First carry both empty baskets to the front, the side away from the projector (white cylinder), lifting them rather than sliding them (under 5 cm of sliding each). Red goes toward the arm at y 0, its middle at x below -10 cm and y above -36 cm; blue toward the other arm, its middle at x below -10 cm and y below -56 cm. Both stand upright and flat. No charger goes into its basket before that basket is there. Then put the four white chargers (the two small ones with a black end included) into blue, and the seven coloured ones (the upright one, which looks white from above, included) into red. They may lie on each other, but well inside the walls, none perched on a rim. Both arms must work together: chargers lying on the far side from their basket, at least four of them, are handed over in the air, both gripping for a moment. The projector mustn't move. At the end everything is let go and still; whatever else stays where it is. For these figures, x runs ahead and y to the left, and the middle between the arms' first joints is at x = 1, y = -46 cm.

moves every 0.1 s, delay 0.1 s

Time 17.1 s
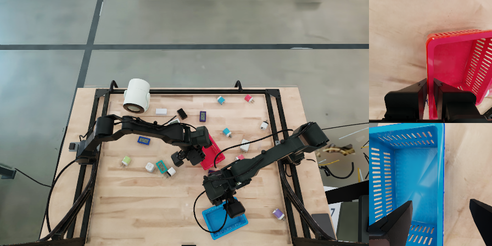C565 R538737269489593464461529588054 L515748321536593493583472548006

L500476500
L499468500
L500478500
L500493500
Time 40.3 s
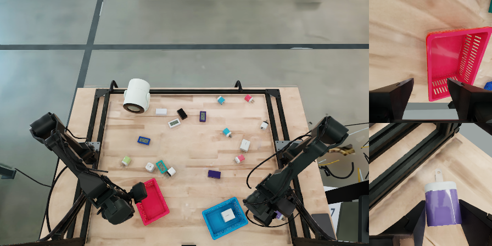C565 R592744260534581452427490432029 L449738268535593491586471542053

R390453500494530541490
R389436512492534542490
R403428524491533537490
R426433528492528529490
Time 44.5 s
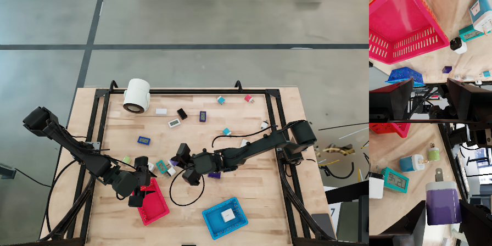C565 R489726311414547521462415535029 L472727288571570498501502600053

L512485529478473487500
L510485528480475487500
L507487526482479488500
L505488522484482489500
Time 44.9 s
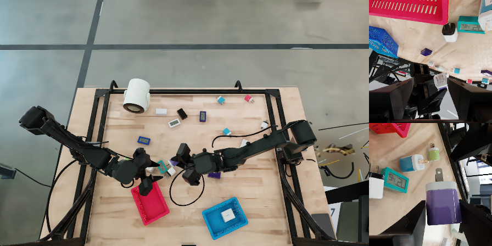C565 R489726311414547521462415535029 L477720300582557509468532589053

L503491519487486491500
L502493514490490493500
L501496508494494496500
L501498503498497498500
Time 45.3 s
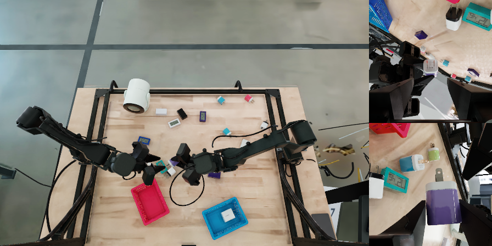C565 R489726311414547521462415535029 L479717307586549515458550575053

L500501501
hold
hold
hold
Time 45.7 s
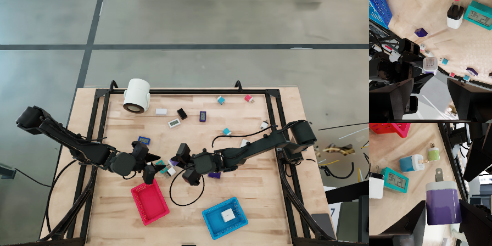C565 R489726311414547521462415535029 L479716307586549516457551574053

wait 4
L510505501
L517508501
L519509502
L510505500
L508504501
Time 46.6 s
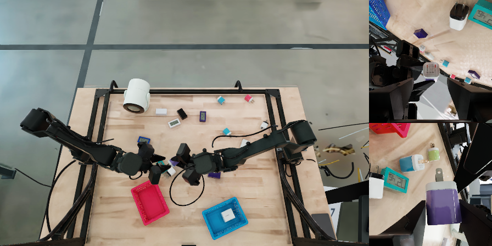C565 R489726311414547521462415535029 L484720308586549516457552574053

L509505501
L510504502
L508503502
L506503501
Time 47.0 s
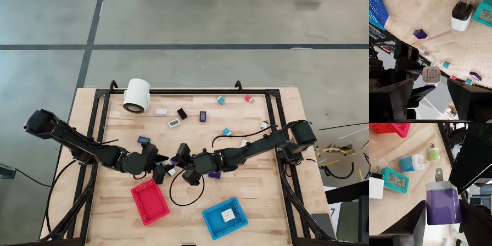C565 R489726311414547521462415535029 L487722308586549516456552574053

L505503501
L505502500
L505501501
L505502501
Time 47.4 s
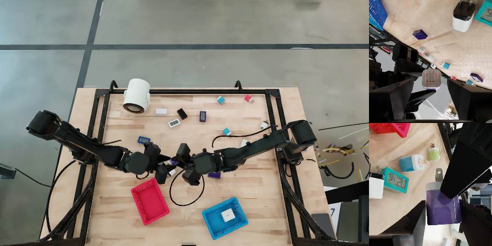C565 R489726311414547521462415535029 L489723309586549516456552574053

L503501500
L501500500500500499460
L501500500500500499460
L501500500500500500460
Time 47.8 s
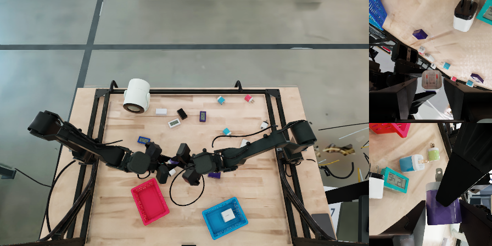C565 R489726310414547521462415535029 L490723309586549517457552574034

L501499500500500500473
L501499500500501500473
L500499500499500500473
hold
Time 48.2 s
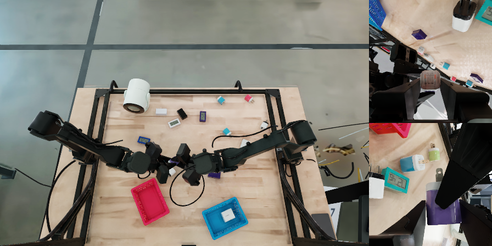C565 R489726310415547521462415535029 L490724309586549517456551574028

hold
hold
hold
R500499500500500500527
R501499500500500500527
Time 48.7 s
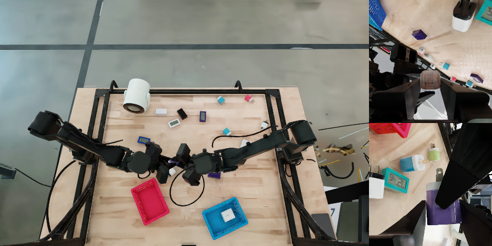C565 R489726310414547521462415535030 L490723309586549516456551574028

R505497498500500500523
R510495496499499499506
R512493497
R512494497
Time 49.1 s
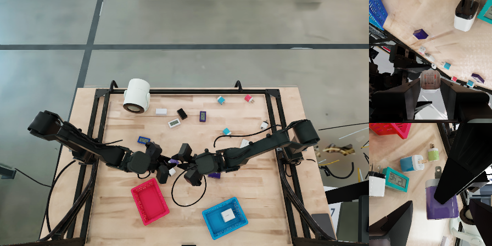C565 R491724310415547521462415536054 L491723309586549516457552574028

R512493497
R512494497
R507497498
R503499499
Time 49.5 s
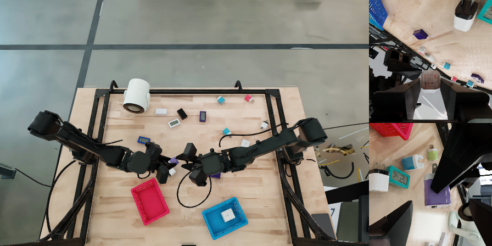C565 R495721309414548520461415536054 L490723309586549516457552574028

hold
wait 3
L488494496501502501490
L476487493502503502490
L481492488507508505490
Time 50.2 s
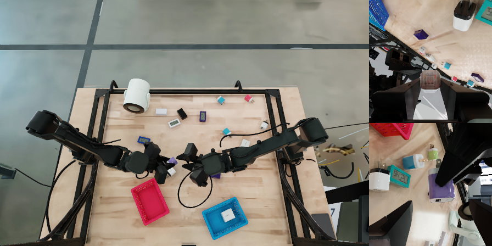C565 R495721309415548521461415536054 L488721308586549515458551575028

L491500486511512507490
L499504484512515508490
L502505483512516508490
L502505483511516508490
